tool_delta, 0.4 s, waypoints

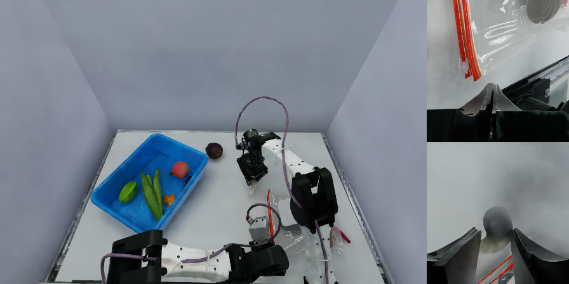R 152 792 489, -12 98 16, 89 3 45, 35. L 202 789 186, 60 65 47, 77 -63 -12, 3. Camera 864, -1 75 66, 100 1 0

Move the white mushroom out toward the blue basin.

R499470526498506499465 L499499499499500500501
